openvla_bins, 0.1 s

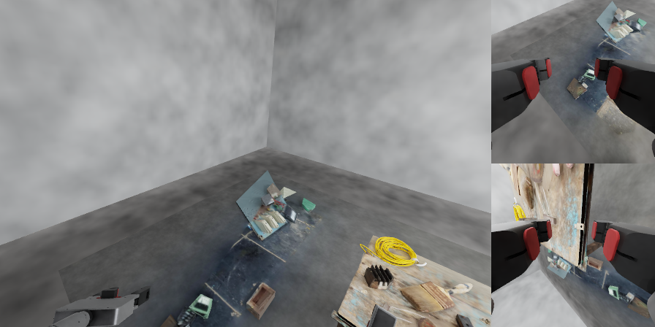R 439 579 734, 44 47 77, -51 83 -21, 106. L -464 521 857, -6 32 94, 100 5 5, 106. Base. Camera 824, 3 -92 -40

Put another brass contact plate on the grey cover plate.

128 128 129 129 128 128 255 128 128 128 128 128 128 255 128 128 128
